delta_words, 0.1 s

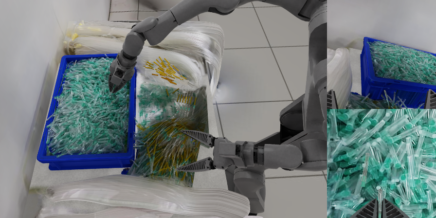R -232 937 746, -41 91 -1, -88 -39 27, 4. L 66 823 388, -91 35 23, 12 -31 94, 119. Camera 1068, 0 83 56, 100 0 0

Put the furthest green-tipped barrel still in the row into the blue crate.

R right 1 down 3 away 1 tipaway 0 open 17
